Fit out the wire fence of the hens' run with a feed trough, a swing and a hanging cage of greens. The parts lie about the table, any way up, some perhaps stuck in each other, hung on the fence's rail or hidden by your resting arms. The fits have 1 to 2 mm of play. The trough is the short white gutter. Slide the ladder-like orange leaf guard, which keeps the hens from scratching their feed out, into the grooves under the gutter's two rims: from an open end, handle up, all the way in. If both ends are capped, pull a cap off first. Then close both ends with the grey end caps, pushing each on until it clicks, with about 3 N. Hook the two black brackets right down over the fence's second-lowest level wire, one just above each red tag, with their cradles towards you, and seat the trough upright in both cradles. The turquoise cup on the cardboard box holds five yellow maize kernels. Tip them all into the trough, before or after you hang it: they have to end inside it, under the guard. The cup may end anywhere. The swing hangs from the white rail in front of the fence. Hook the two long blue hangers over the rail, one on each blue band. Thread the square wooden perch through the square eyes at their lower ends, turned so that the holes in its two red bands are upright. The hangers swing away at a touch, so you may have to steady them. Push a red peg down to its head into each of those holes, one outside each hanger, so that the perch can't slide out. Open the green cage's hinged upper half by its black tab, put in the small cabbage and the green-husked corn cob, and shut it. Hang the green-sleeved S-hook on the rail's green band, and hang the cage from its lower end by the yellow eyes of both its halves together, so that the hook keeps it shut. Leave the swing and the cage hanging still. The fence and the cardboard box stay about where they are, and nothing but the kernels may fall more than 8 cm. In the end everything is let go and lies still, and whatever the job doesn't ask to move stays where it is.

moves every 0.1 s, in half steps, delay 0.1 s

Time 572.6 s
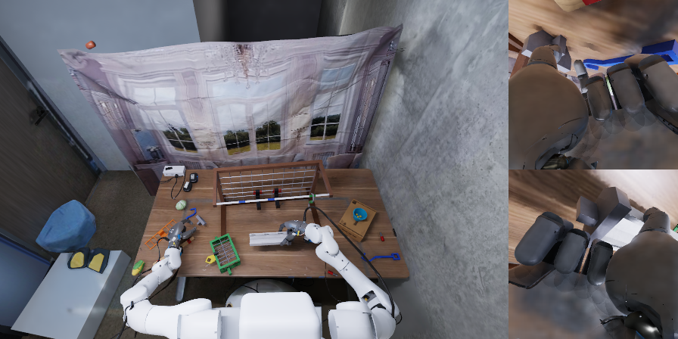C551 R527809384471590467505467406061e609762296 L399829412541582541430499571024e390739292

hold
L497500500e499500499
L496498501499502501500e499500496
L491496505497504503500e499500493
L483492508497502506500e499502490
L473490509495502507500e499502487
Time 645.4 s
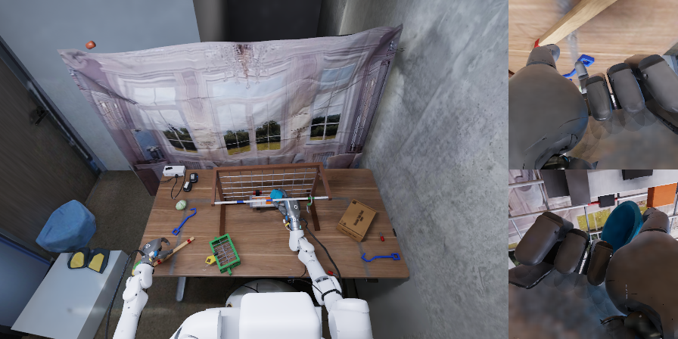C551 R522801445445538574454560435059e565770314 L376819375520596517436499577029e393741247

R504502504
hold
R504498502
R504500502
R504500502
hold
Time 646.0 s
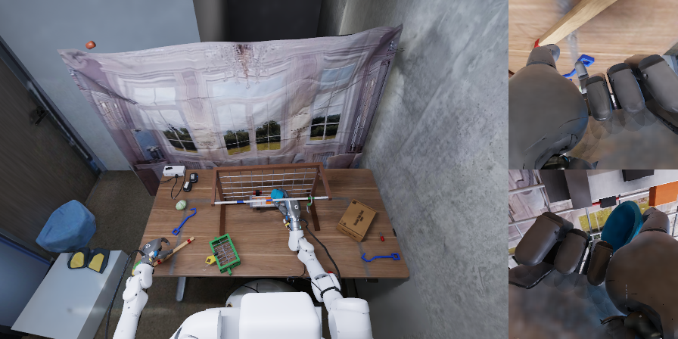C551 R522801445445537575451558435059e564769316 L376819375520596517436499577029e393741247

hold
hold
R497488500499500484490
R493480501500500467490
R492472494502500463490
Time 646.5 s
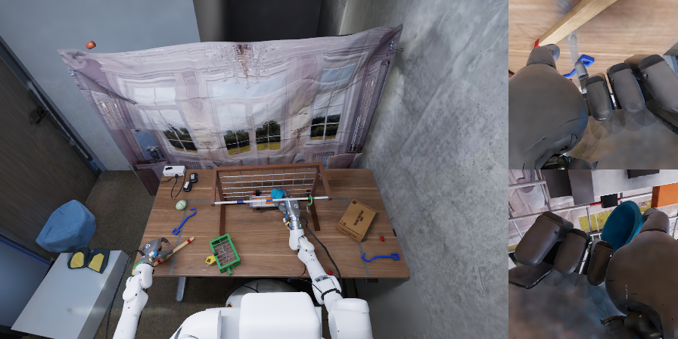C551 R522800446448542574456562435059e565770313 L376819375520596517436499577029e393741247

R489476491499500463490
R485476489499498463490
R485476489499498463490
R487478463500498473490
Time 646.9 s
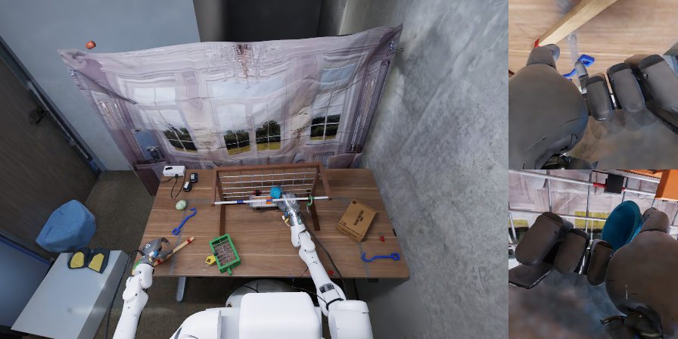C551 R521795446462556574474570434059e570775303 L376819375520596517436499577029e393741247

R489480434499496484490
R492494426498496489490
R502500425498498489490
R506502421496500490490
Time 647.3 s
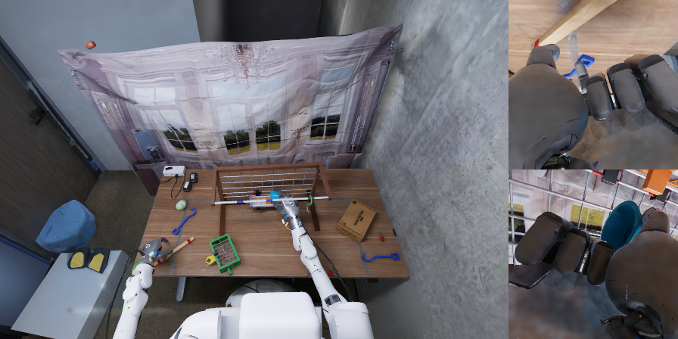C551 R520791436468560573484573433059e575777293 L376819375520596517436499577029e393741247

R510504420496500490490
R507504445497500494490
R513508450496502493490
R522508439493502487490e536494442
